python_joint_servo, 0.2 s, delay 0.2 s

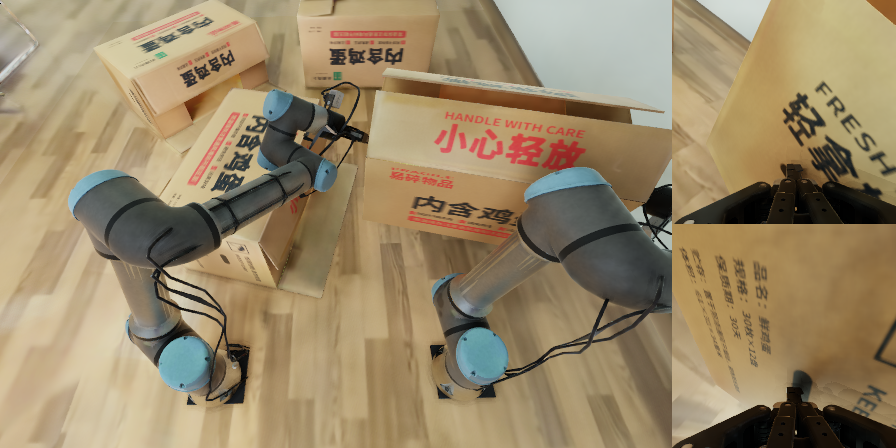R joints 7 -78 89 -50 -30 -83, 410 -736 352, 81 49 -31, 0 54 84, 0. L joints 51 -72 92 -158 -120 -187, 574 -118 367, 19 -80 -57, -76 -48 43, 0. Camera -182 -19 1060, 56 1 -83, -2 -100 -2
right.servo_j([0.115, -1.362, 1.555, -0.872, -0.529, -1.445])
right.gripper.move(0.000)
left.servo_j([0.886, -1.255, 1.598, -2.756, -2.095, -3.271])
left.gripper.move(0.000)

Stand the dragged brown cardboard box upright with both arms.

right.servo_j([-0.062, -1.395, 1.697, -0.927, -0.554, -1.103])
left.servo_j([0.836, -1.145, 1.507, -2.680, -2.164, -3.493])
